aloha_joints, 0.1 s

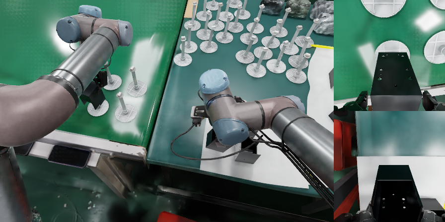R joints 100 -92 123 -116 -103 112, 378 -164 110, -5 -25 -97, 98 -18 0, 63. L joints 80 -59 75 -77 -83 -167, 575 366 131, -46 21 -86, -41 -91 0, 87. Camera 9 8 880, 53 4 -85, 2 -100 -4
[1.390, -1.030, 1.304, -1.337, -1.455, -2.923, 0.99, 1.747, -1.603, 2.142, -2.018, -1.803, 1.954, 0.72]

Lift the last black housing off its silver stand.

[1.394, -1.038, 1.332, -1.359, -1.462, -2.918, 0.54, 1.874, -1.484, 2.105, -1.955, -1.989, 2.122, 0.27]
